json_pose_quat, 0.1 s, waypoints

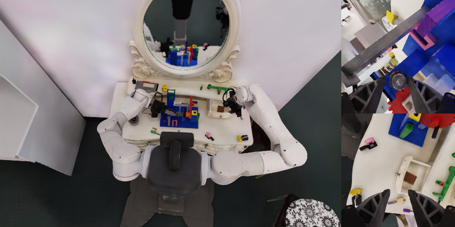R 387 -307 230, 19 10 -98, 94 28 21, 33. L 407 8 98, -25 -92 -30, 66 7 -75, 35. Camera -199 12 1242, 47 2 -88, 6 -100 1
{"right": {"position": [0.387, -0.307, 0.230], "rotation": [0.047, 0.591, 0.799, 0.097], "gripper": 0.033}, "left": {"position": [0.407, 0.008, 0.098], "rotation": [0.119, 0.360, 0.722, -0.579], "gripper": 0.035}}

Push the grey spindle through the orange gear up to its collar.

{"right": {"position": [0.387, -0.307, 0.229], "rotation": [0.047, 0.590, 0.800, 0.097]}, "left": {"position": [0.408, 0.016, 0.099], "rotation": [0.124, 0.358, 0.725, -0.576], "gripper": 0.034}}
